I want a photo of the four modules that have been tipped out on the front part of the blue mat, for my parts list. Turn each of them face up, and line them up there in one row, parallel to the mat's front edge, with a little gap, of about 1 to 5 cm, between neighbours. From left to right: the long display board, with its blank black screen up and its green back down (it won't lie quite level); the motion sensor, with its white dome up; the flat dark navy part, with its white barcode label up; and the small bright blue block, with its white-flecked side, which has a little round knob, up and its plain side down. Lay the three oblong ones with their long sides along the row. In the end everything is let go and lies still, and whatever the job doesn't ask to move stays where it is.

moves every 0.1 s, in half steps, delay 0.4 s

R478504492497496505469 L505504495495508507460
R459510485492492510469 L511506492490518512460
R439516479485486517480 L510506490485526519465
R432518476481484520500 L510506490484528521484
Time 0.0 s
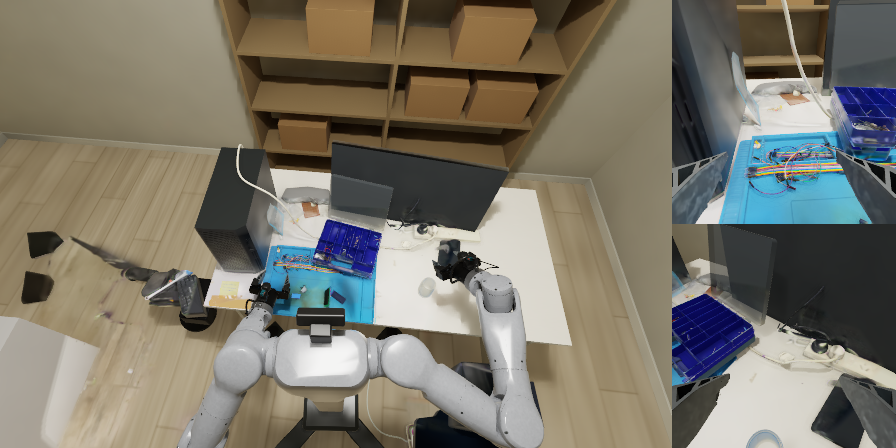C558 R585771382469558575592499539082e597736256 L437805380514530594599501485083e406773245

R454512484488488512500 L505500495492518514494
R454512484488488514500 L506498497492518514500
R439516479483484519500 L511504492485526519500
R456514484486488513500 L506498497492518514500
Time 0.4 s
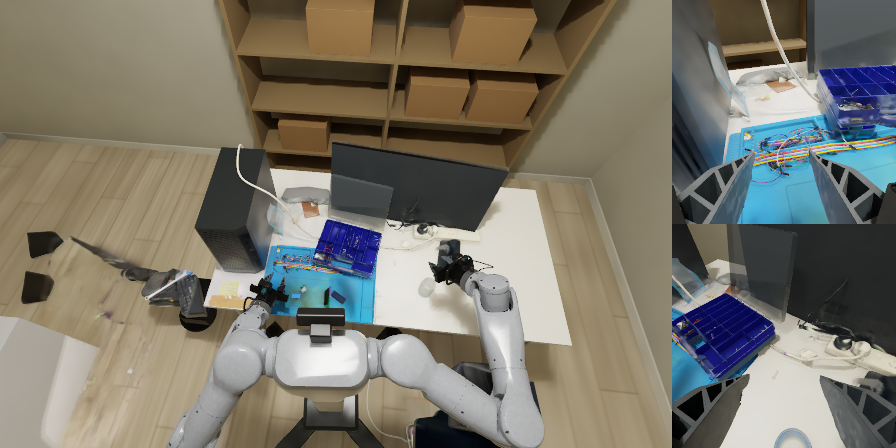C558 R575773378457560567588512546052e598736257 L440807378524542588595509469036e399770248

R454514484486488513500 L506498499492518514500
R441516478483484519500 L509504492487526519500
R456514484488488514500 L506496499492518514500
R456516484486488513500 L506498499492518514500
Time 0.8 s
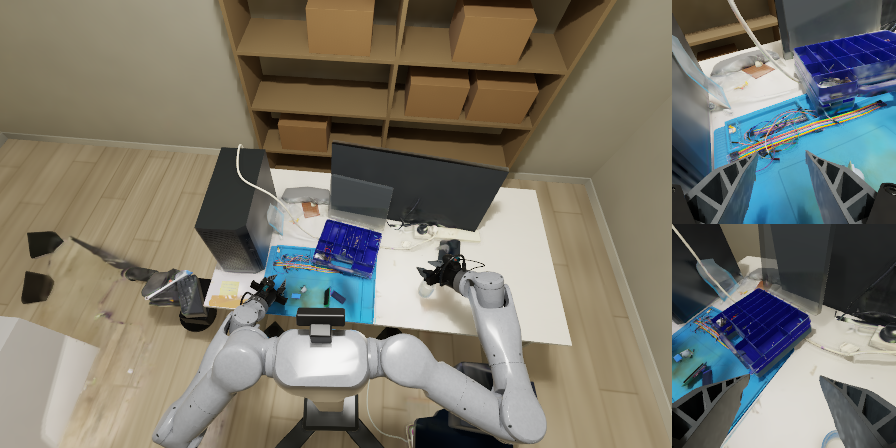C558 R566775375446561558582524551052e600735259 L441808377531550581589516456036e391767253

R441516478481484520500 L511504492487526519500
R454514484486488515500 L504500497493518516500
R461514485486488513500 L504500499493518516500
R450514481483484519500 L509506492485526519500
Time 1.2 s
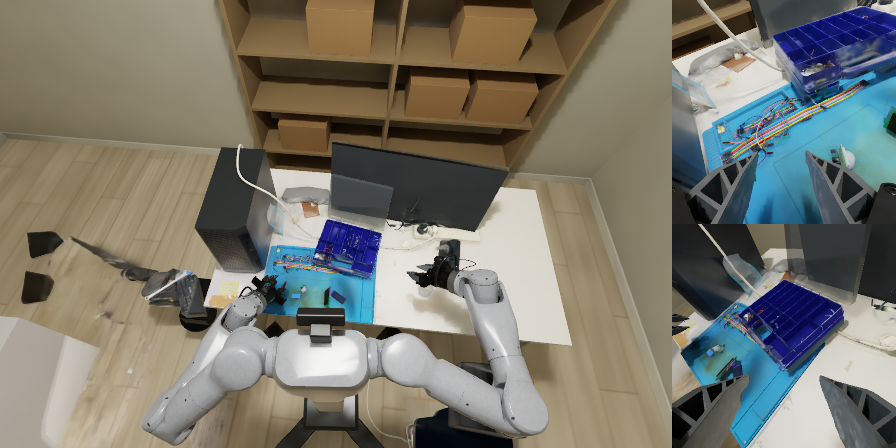C558 R556778371435559547574538555052e601734263 L443809375536560571580519443036e384763260

R445516480480480522500 L509506494484530521500
R452516483480480522500 L507506495484530523500
R459514485480480522500 L509506492484530523500
R463514485478480522500 L509504494486532523500
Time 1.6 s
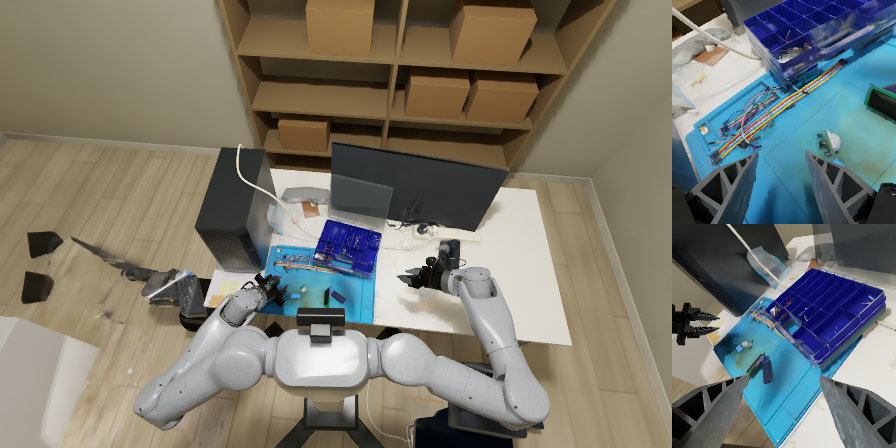C558 R546780367423554534563553557052e603732269 L445810373539571559567522429036e377759271

R467514488478482522500 L507504497486532523500e488470586
R470514489480482522500 L504502499486530523500e501492579
R473512489480480522500 L504500501486528523500
R476512490477480520500 L512500500486528521500
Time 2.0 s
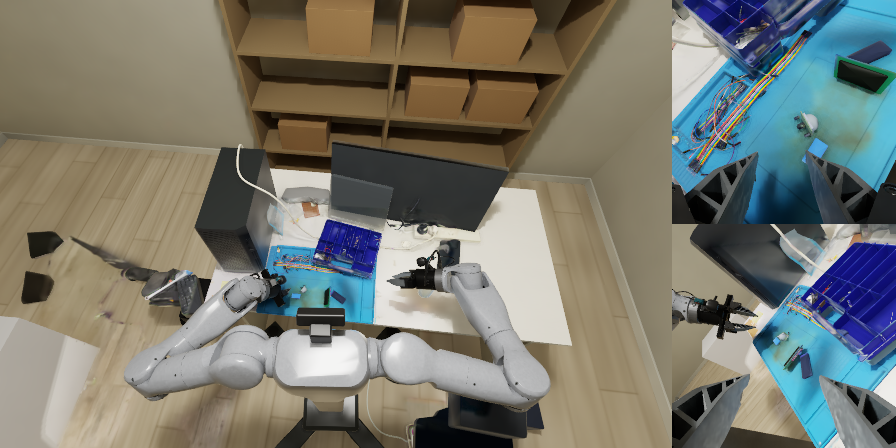C558 R538782364412544515545570556052e606731281 L447813370539583540546520414036e371752287

R478512492477480520500 L516502499486530521500
R482510493481480520500 L514502499487528519500
R489510496488488512500 L511498504494518511500
R489508498488490510500 L509500502494516509500
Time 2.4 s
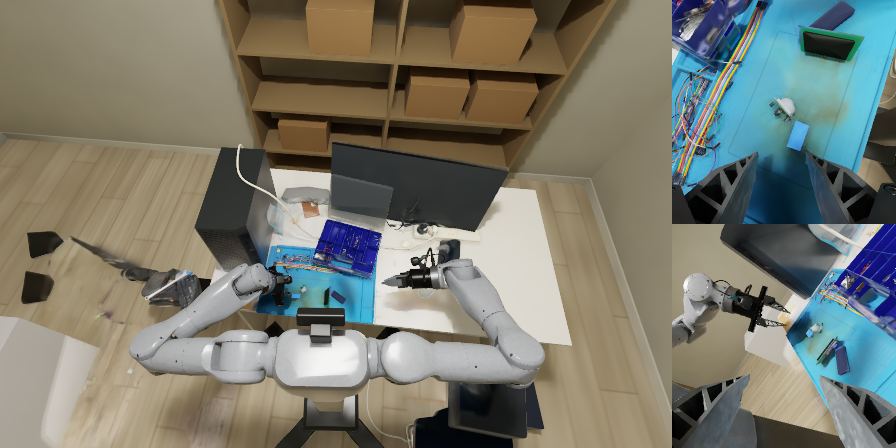C558 R533783362405530498525583549052e606730294 L448815367530593521523514404036e371752301

R489504496486488515500 L506504497490518512500
R489508494486486515500 L508502499490518514500
R489510494488490510500 L508502501490518514500
R489510496489492508500 L508504501490520512500
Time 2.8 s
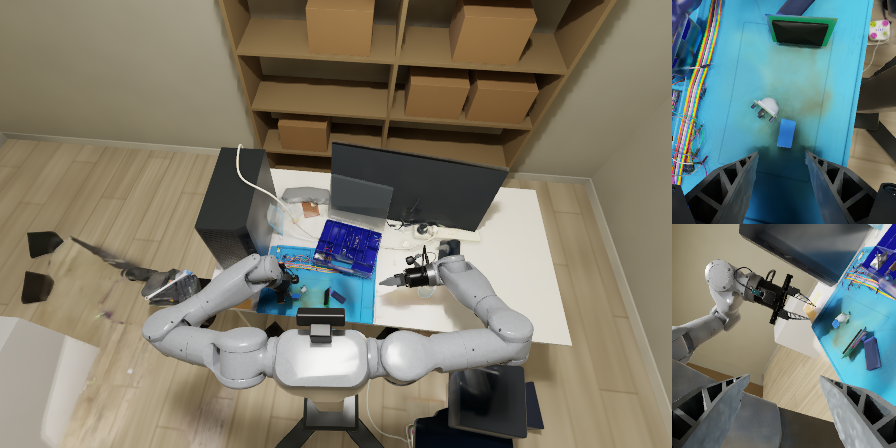C558 R530784361403519487512589543052e605730305 L449815367523597511508509401036e375753312

R491506496493494507500 L506504501494514509500e512472543
R495504497496496503500 L504500501499506504500e503474526
L497498505
L498498502
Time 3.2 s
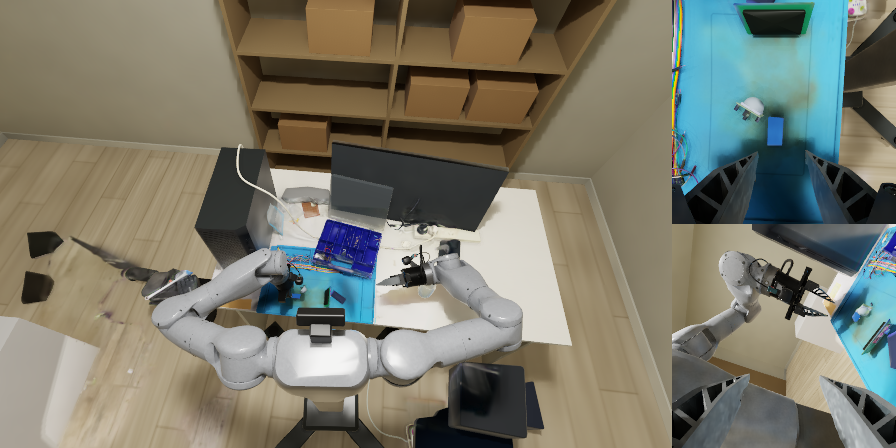C558 R529784360403509479500593536052e603731313 L450816365514599500495501400036e378753321

L498500502
hold
L500500502500514502516
L502502502500528502516
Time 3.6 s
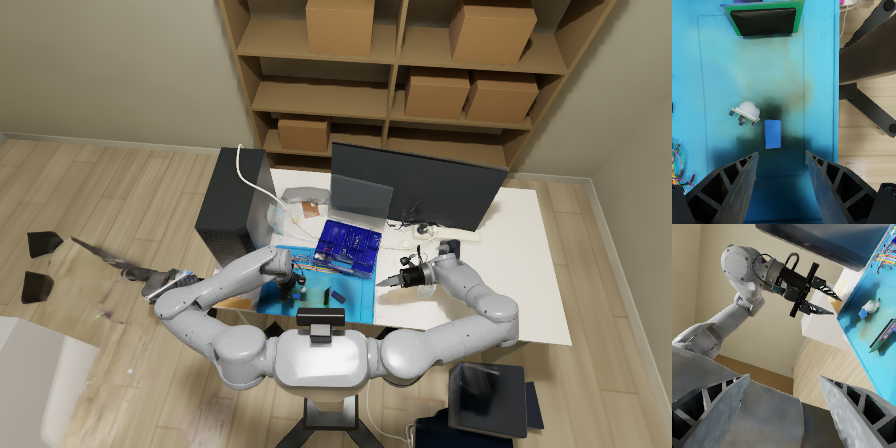C558 R528785360403506477498594534052e602732316 L451817365512599498490499400036e379750325

L507502503500536502510
L507502503501540504500e509474529
L507502503501540504500e510468533
L503502506501540506500
L505502503501540506500
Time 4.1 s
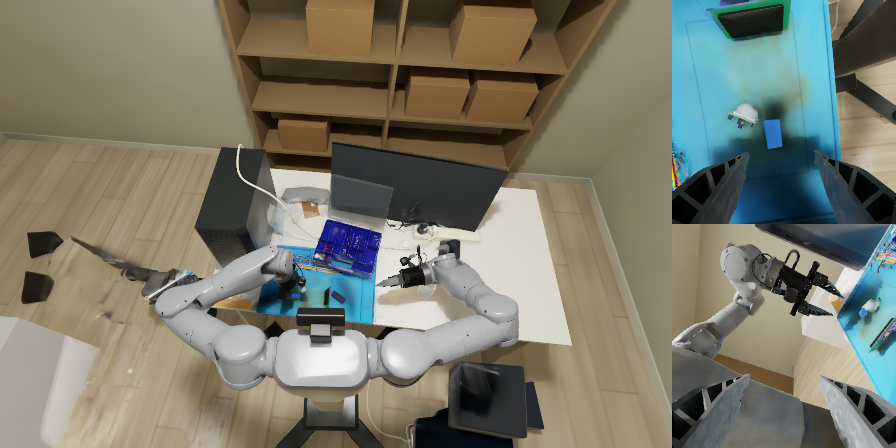C558 R528785360403506476498594534052e602732316 L451817366510599496474499404051e380749327

L506502501501540504500
L507502503501540504500e513472524
L505502503501540504500e513466528
L503500506501540506500
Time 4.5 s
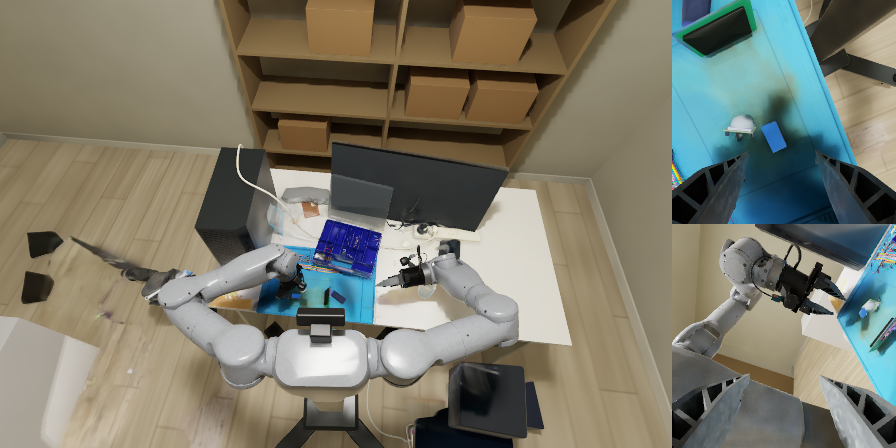C558 R528785360403506476498594534052e602732316 L452818366506600495450498413051e382745332

L505502503501540504500
L505504503501540504500
L504504501501540504500e515470524
L504502501501540504500e517462525
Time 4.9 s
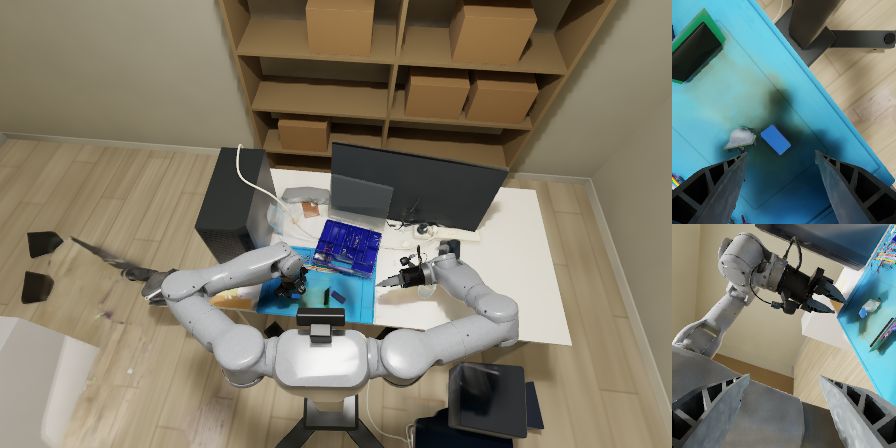C558 R528785360403506476498594534052e602732316 L453818366501600494425497434051e385741336

L501500504501542506500
L505502503501542506500
L506504501501540506500
L505502503501540504500e516470519
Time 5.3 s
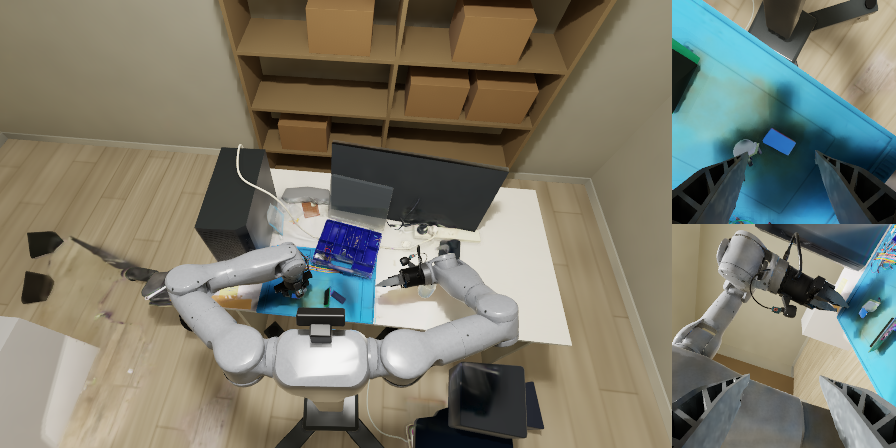C558 R528785360403506476498594534052e602732316 L453819366497600495411495455051e387738339

L504502501501540504500e518464519
L503500504501538506500
L504504501501536504500
L504502499500520502500
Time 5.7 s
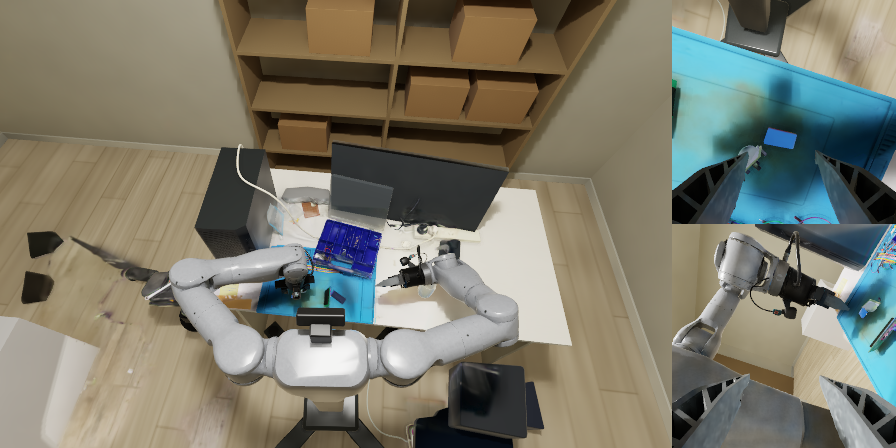C558 R528785360403506476498594534052e602732316 L454820367493600497402492483051e389735343

Le505488505
Le505488505
hold
hold
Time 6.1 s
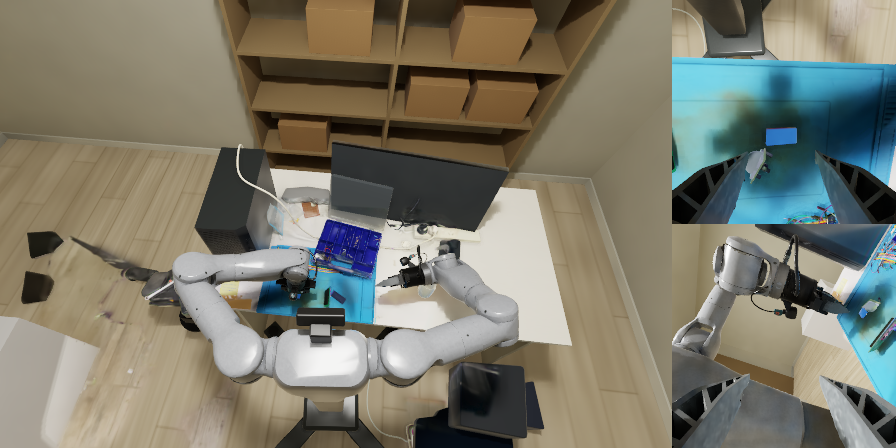C558 R528785360403506476498594534052e602732316 L454820368490599500401490508051e392730345

hold
hold
hold
hold
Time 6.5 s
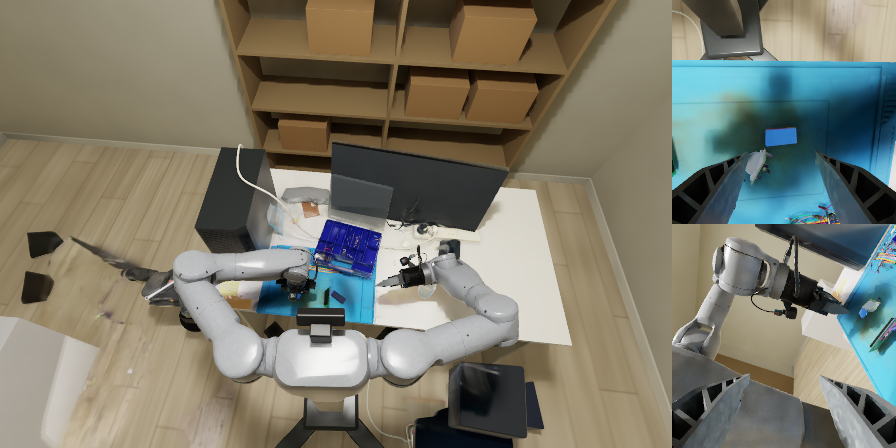C558 R528785360403506476498594534052e602732316 L454820368489599500401489509051e391729345

L498514498499500486500
L494526499499500474500
L481534495498496470500
L482538493498496470500
L486538492499496484500
L489538494
L497532496
L499526496
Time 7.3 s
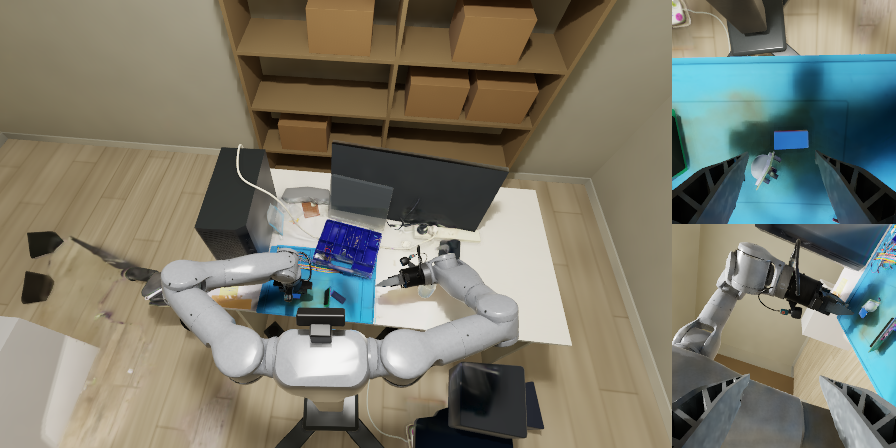C558 R528785360403506476498594534052e602732316 L455826368511599501401511509051e384732338

L500516498
L498510498
L498506498498500500460
L498504498498500500460
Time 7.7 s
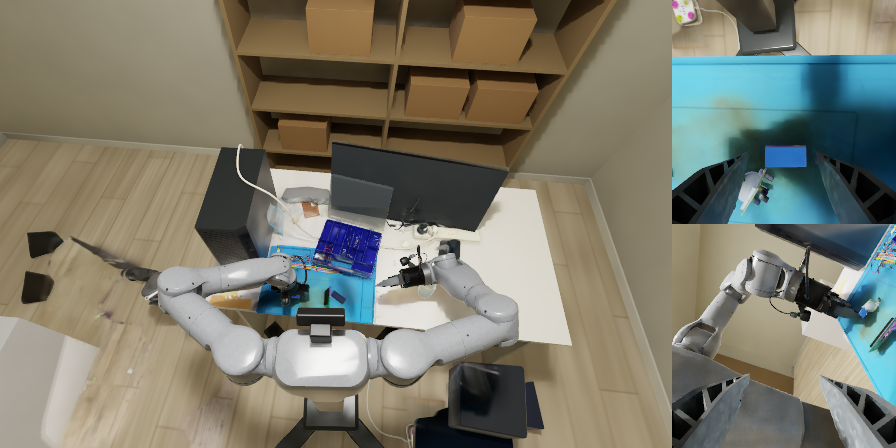C558 R528785360403506476498594534052e602732316 L454831367513599501401513508051e382734335

L500504498500500500462
L500504498500500500468
L498498498500500500468
L497492496498500500468
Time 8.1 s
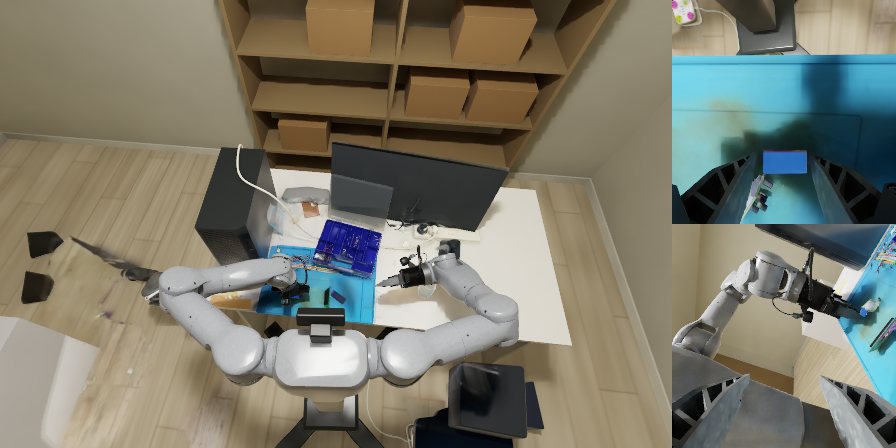C558 R528785360403506476498594534052e602732316 L454833367513599500401513508033e383735336

L496478499
L495466505
L495452507
L495444505
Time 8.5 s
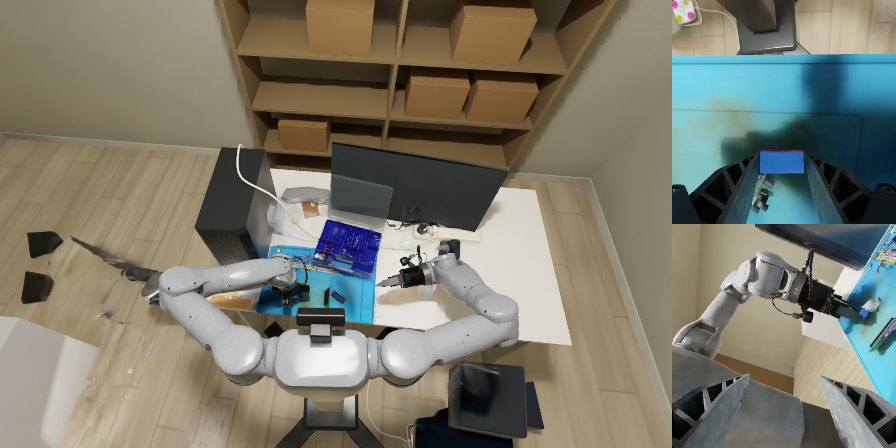C558 R528785360403506476498594534052e602732316 L454832367513599500401513508033e383735335

L497464507
L499486506
hold
L498498502
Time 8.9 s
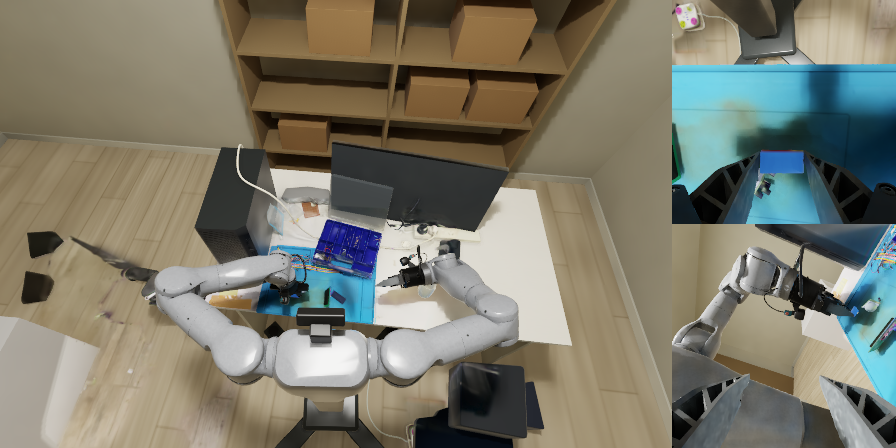C558 R528785360403506476498594534052e602732316 L453826366512599499401513508033e381732334

L496498503
L496498503
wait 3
R480504504513500504483 L506482499504500489490
R462508505528498507483 L512464498507500480490
R452508503534496510489 L516458499509500470490
R450508503537496511500 L522460498511500463490
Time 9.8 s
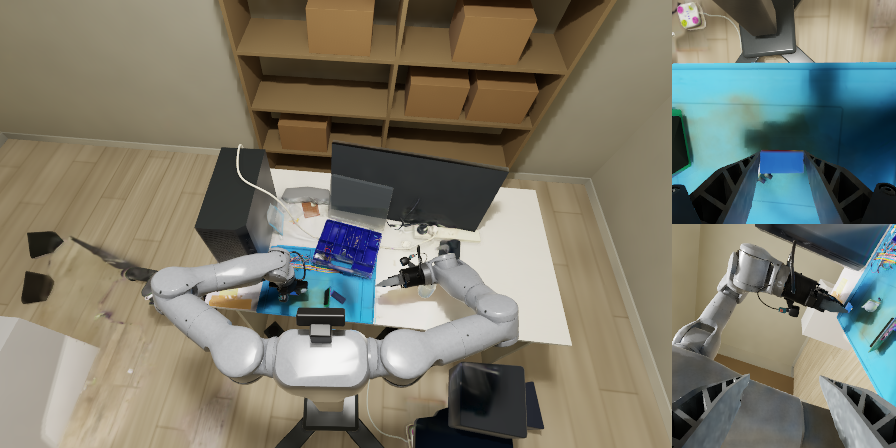C558 R528785360403506476498594534052e602732316 L453822367513599499401513508033e380731332

R450510503539498511500 L525464493509496462490
R450510503538498509500 L528468489509498462490
R452510503536496509500 L531472490509498462490
R452510503539496511500 L530476488507498462490
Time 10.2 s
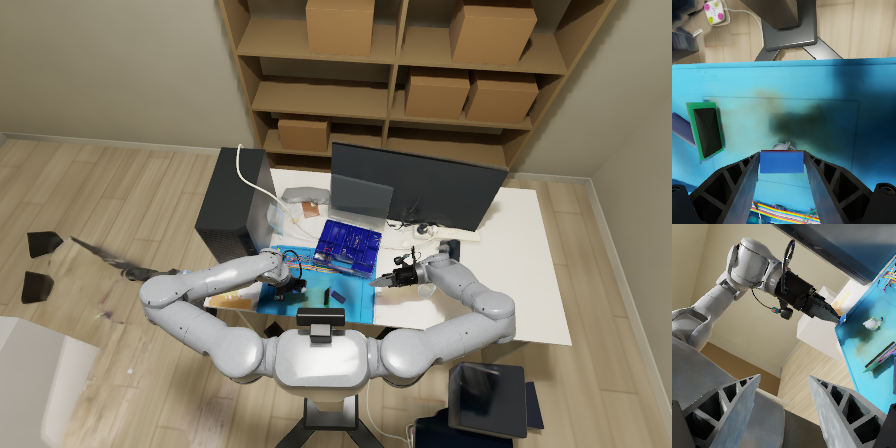C558 R520787361403506476492583555035e600734319 L457815367532594506406532510033e374730323

R452510503539496511500 L533478490509498462490
R452510503536496509500 L533478490509498462490
R456510502538496509500 L532484486507498462490
R460510501539496511500 L530488488507498462490
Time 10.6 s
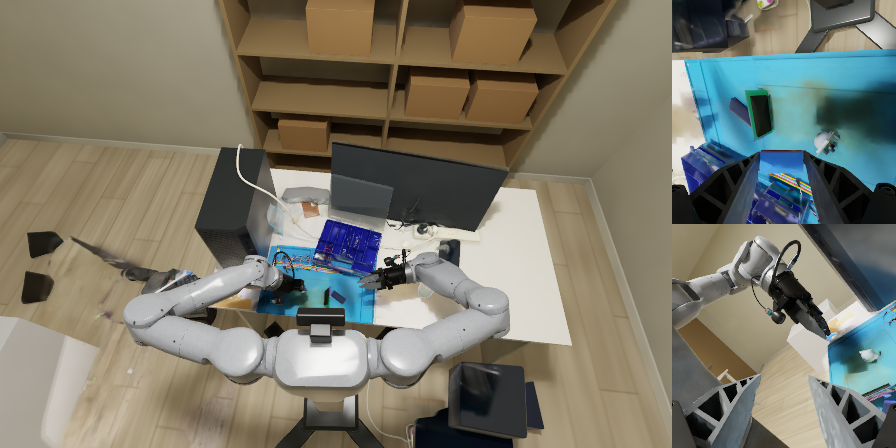C558 R512789362403506477487566574035e598736322 L463808366555583512416553513033e370731312

R464508503539498511500 L526492489507500462490
R468508502538498509500 L522494490507500462490
R474506501539498511500 L519498490507498462490
R476504502537496511500 L516500489505498462490
